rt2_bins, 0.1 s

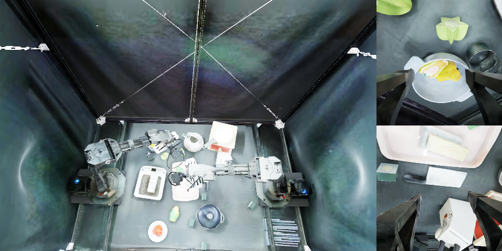R 48 -30 129, 14 -14 -98, 96 28 10, 61. L 221 160 106, 11 13 -98, -67 74 2, 62. Camera -227 52 1259, 45 -3 -89, 1 -100 3

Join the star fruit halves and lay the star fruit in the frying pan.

0 128 128 128 128 128 128 13 125 128 122 128 128 128 8
